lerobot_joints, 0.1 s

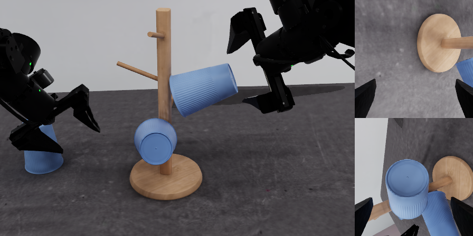R joints 30 68 72 -41 1 93, 317 -143 268, 70 35 -62, -57 -25 -79, 87. L joints -9 96 75 -47 28 -16, 354 157 133, 24 -54 -81, -8 -84 54, 86. Camera -330 21 531, 88 -7 -47, -8 -100 0
{"right_j1.pos": 29.8, "right_j2.pos": 67.7, "right_j3.pos": 71.6, "right_j4.pos": -40.5, "right_j5.pos": 1.3, "right_j6.pos": 92.9, "right_grip.pos": 99, "left_j1.pos": -9.4, "left_j2.pos": 96.0, "left_j3.pos": 74.9, "left_j4.pos": -47.0, "left_j5.pos": 28.4, "left_j6.pos": -16.2, "left_grip.pos": 98}

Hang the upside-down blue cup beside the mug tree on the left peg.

{"right_j1.pos": 29.1, "right_j2.pos": 64.9, "right_j3.pos": 72.4, "right_j4.pos": -44.5, "right_j5.pos": 0.3, "right_j6.pos": 92.0, "right_grip.pos": 100, "left_j1.pos": -8.2, "left_j2.pos": 92.8, "left_j3.pos": 69.6, "left_j4.pos": -38.9, "left_j5.pos": 20.1, "left_j6.pos": -12.7, "left_grip.pos": 100}
